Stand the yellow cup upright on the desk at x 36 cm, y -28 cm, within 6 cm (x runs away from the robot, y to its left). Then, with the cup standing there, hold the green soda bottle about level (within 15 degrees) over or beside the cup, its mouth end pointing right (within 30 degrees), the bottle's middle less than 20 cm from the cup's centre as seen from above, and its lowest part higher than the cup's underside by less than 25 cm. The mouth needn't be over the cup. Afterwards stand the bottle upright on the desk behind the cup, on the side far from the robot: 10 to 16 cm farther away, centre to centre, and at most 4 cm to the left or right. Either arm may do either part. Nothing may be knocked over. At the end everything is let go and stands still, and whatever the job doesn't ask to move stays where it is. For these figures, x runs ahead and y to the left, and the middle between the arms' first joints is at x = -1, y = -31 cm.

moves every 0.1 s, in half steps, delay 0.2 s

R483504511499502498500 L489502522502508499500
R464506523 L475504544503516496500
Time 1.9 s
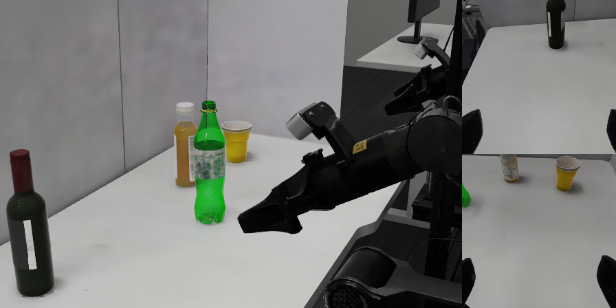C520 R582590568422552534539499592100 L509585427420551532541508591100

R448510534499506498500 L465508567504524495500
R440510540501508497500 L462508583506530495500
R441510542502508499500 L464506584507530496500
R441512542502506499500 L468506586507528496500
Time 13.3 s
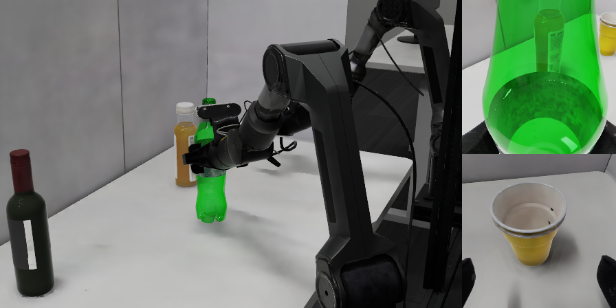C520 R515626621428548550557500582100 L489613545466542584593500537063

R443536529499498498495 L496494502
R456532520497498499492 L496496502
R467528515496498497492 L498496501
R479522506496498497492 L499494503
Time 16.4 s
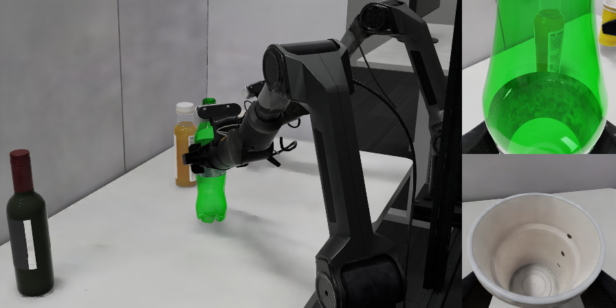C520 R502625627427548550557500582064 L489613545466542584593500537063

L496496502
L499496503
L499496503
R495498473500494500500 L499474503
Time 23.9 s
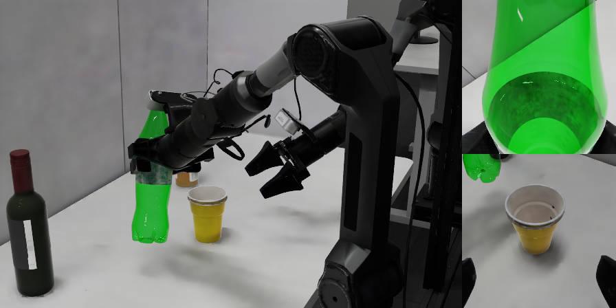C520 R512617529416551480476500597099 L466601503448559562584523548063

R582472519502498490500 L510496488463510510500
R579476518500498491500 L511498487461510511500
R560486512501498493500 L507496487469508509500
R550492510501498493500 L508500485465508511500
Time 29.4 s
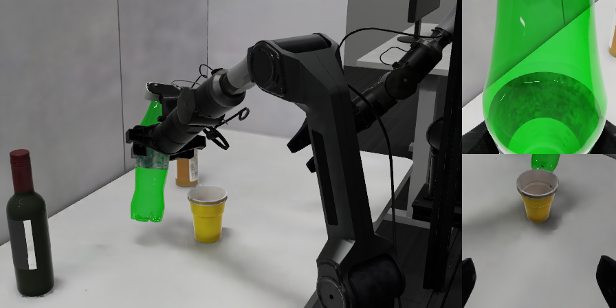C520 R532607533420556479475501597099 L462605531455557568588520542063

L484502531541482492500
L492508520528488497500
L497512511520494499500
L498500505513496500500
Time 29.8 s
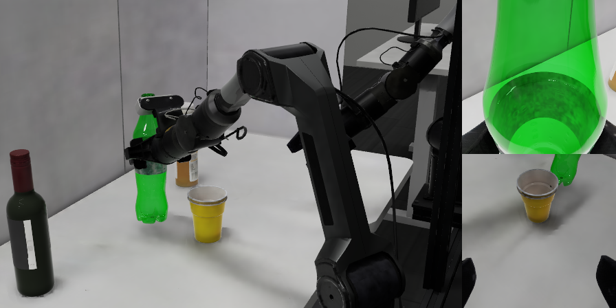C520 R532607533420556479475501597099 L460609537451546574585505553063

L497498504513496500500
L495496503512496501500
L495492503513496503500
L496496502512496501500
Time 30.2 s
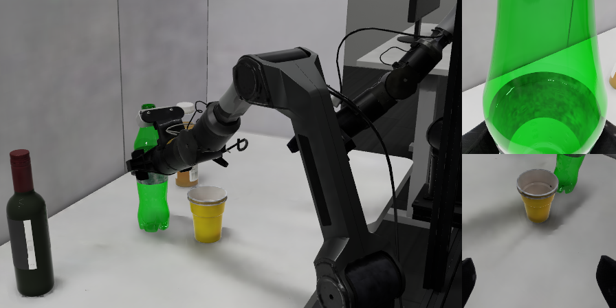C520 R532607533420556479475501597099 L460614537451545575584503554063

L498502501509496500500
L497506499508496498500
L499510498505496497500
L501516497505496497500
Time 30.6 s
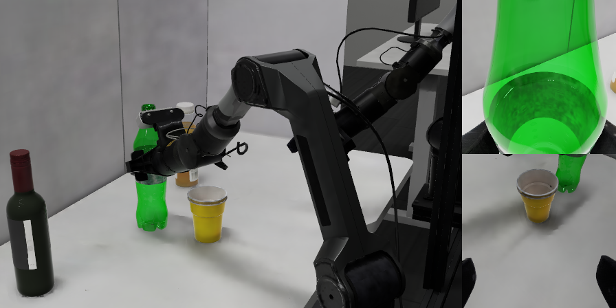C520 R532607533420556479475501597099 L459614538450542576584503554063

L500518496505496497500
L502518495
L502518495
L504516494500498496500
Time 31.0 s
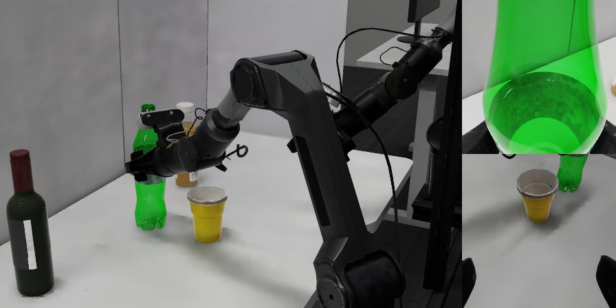C520 R532607533420556479475501597099 L459614539449539577584503554063

L504518494499498494500
L504518494499498494500
L504518494499496494500
L502518495501496493500
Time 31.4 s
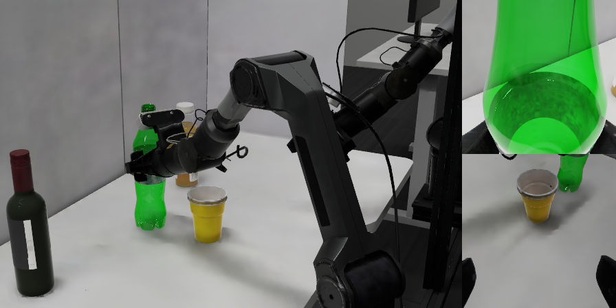C520 R532607533420556479475501597099 L459614539449539577584503554063

L502518495501496493500
L504518494501496493500
L504516494499498494500
L504518494499498494500
L502518495499496494500
L501518493501496493500
L503518492501496493537
L504518494499496494537
L503518492499496494523
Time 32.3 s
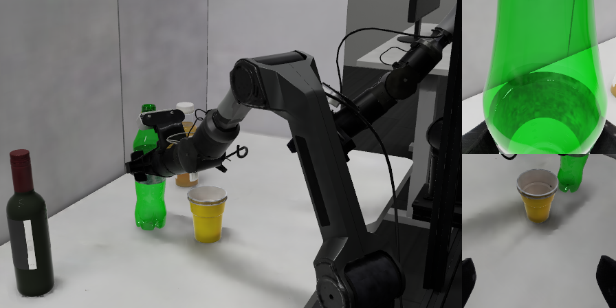C520 R532607533420556479475501597099 L459614539449539577584503554069

L503520492499498494500
L503520492498496492500
L503522492498496492500
L503522492498496492500
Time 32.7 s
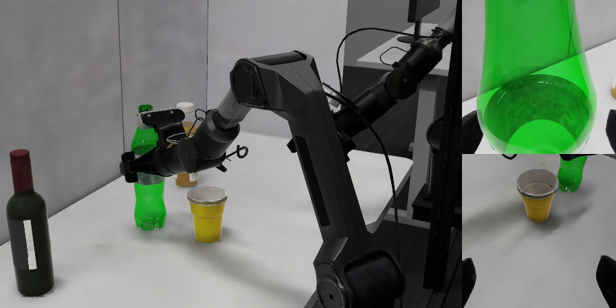C520 R532607533420556479475501597099 L459613539449538577584503554098

L514510475498496492500
L525498460498496492500
L539486440498498492500
L546478427499498494500
L546478427499496494500
L543480431498496492500
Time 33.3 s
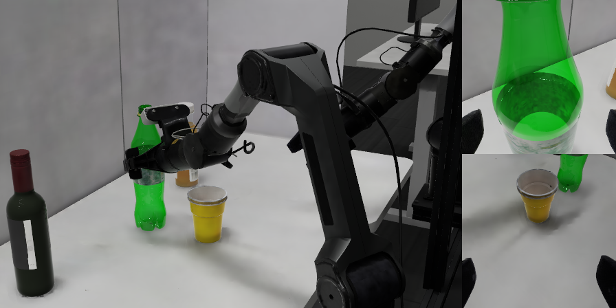C520 R532607533420556479475501597099 L464608532449538577584503554098

L533494450496496493500
L524506463495496491500
L518520473495498491500
L516524474495498489500
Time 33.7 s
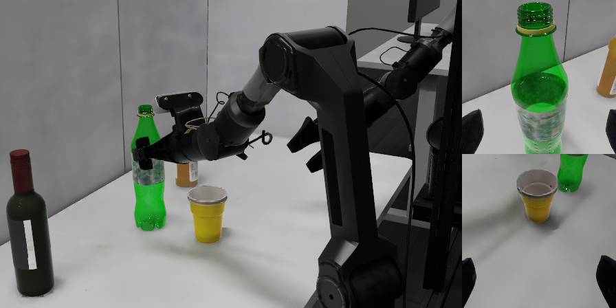C520 R532607533420556479475501597099 L468601525449536578584503554098

L516524474495498489500
L512522476495496489500
L510526479495496489500
L507530483493496490500
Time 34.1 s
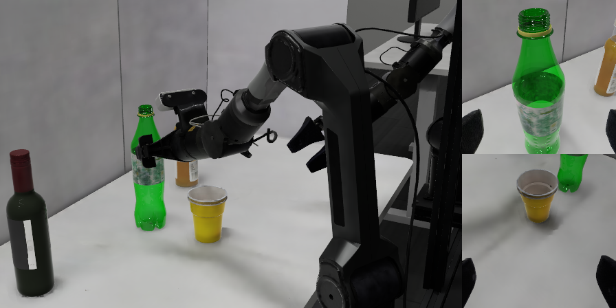C520 R532607533420556479475501597099 L470599523449536578584503554098

L508532485493496490500
L507534483493496490500
L508532485495496491500
L508532485495496491500
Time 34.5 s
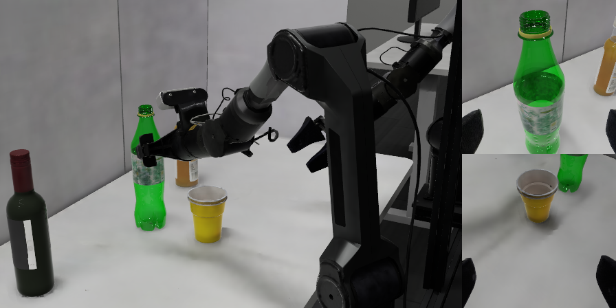C520 R532607533420556479475501597099 L470599523449536578584503554098

L507530487495496491500
L505526488495496491500
L505526488495498491500
L505526488495498491500
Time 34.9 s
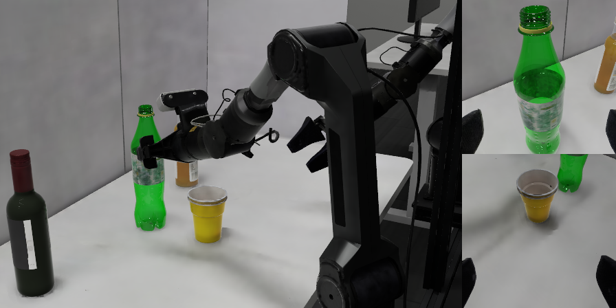C520 R532607533420556479475501597099 L470600522449537578584503554098

L505526488495496491500
L504526487495496491500
L505526488495496491500
L505526488495496491500
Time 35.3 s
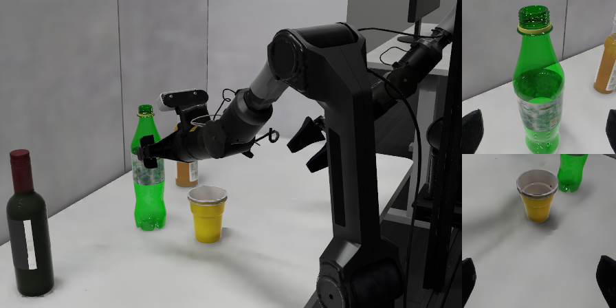C520 R532607533420556479475501597099 L470600522449537578584503554098

L505526488495496491500
L505526488495496491500
L505526488495498491500
L505526488495498491500
L505526488495498491500
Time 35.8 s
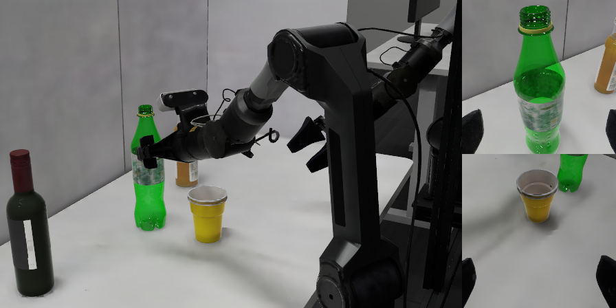C520 R532607533420556479475501597099 L470600522449537578584503554098

L504526487495496491500
L504526487497496490500
L504526487495496491500
L504526487495496491500
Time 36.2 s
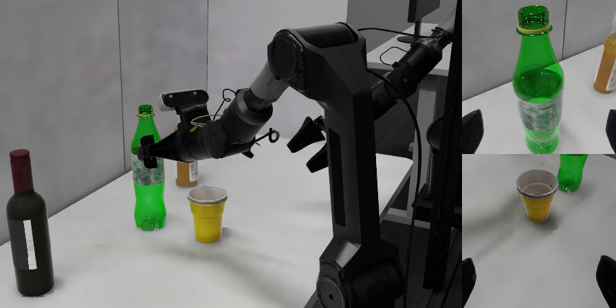C520 R532607533420556479475501597099 L470600522449537578584503554098

L504526487495496491500
L504526487495496491500
L504526487497496490500
L504526487497496490500
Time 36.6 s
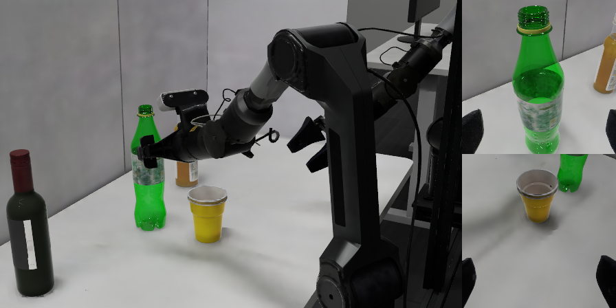C520 R532607533420556479475501597099 L470600522449537578584503554098

done
